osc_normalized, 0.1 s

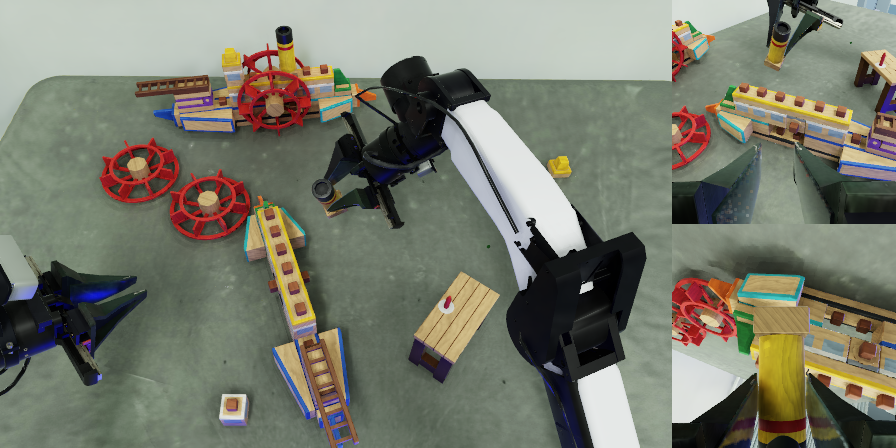R 460 1 142, -3 69 -72, -88 -36 -31, 28. L 275 212 208, 60 -70 -40, -76 -65 0, 20. Camera 5 -8 708, 58 0 -81, 1 -100 0

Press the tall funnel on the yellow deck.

[-0.052, 0.052, 0.041, 0.040, 0.074, -0.007, 1.00, 0.000, 0.000, 0.000, 0.000, 0.000, 0.000, 0.56]
